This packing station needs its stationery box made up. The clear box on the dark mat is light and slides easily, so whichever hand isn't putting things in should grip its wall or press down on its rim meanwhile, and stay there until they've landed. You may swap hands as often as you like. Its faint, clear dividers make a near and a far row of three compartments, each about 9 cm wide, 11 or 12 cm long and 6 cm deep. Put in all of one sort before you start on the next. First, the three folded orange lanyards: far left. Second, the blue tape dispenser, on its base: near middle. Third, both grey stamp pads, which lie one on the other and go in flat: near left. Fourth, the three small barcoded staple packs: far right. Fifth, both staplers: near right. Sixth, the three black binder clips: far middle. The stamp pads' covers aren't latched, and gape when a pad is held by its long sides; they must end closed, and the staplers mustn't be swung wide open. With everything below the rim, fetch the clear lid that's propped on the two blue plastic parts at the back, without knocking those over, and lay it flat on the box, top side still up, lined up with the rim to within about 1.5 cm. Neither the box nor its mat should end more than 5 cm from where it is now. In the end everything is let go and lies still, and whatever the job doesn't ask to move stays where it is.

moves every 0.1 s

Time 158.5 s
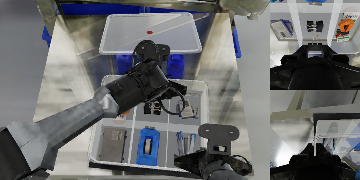C561 R537660294505582557401499511003 L505654332504591540401499510032

L501523500
L502534501
L502531501
L502524501
L502513500
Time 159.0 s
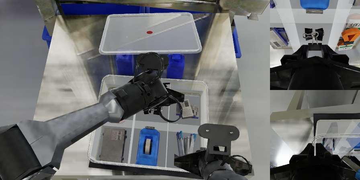C561 R537660294505582557401499511003 L505664332503592540400499510032

L502506500
L502503499
L501503499
L501503499
L501503499
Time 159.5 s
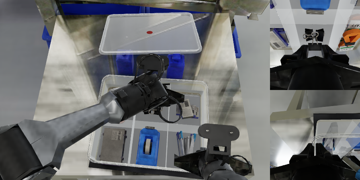C561 R537660294505582557401499511003 L505664333503591540400499510032

L501502499
hold
hold
hold
hold
